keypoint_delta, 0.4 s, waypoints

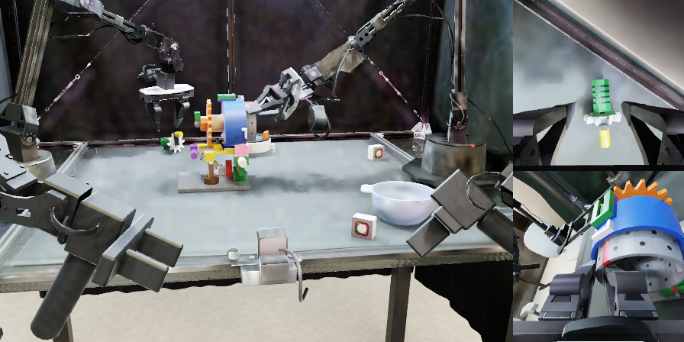R -6 198 1067, -77 32 -56, -18 72 67, 3. L -250 295 1366, -11 98 15, 76 -2 65, 52. Camera 369, 0 30 95, 100 0 0

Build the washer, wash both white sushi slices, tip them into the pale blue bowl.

R500500500500503503501497497 L498509511494498504501499497
